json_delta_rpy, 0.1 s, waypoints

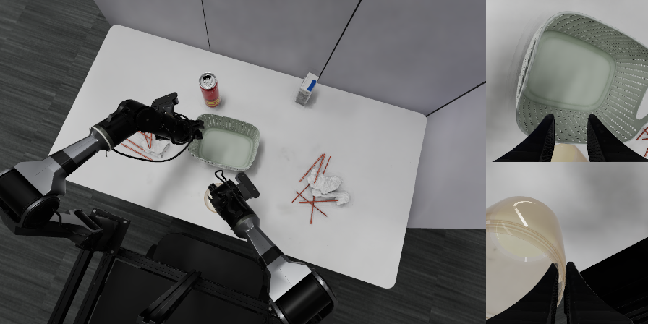R 174 -39 97, -7 2 -100, -54 -84 2, 4. L 338 116 157, 20 -37 -91, 39 -82 42, 25. Camera 147 -100 945, 20 7 -98, 32 -95 0

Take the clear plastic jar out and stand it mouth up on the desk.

{"right": {"position": {"x": 0.0, "y": 0.0, "z": -6.0}, "rotation": {"roll": 0.6, "pitch": 0.2, "yaw": -0.8}, "grip": 0.01}, "left": {"position": {"x": 18.5, "y": 69.7, "z": -40.0}, "rotation": {"roll": 7.1, "pitch": 0.6, "yaw": -1.0}, "grip": 0.24}}
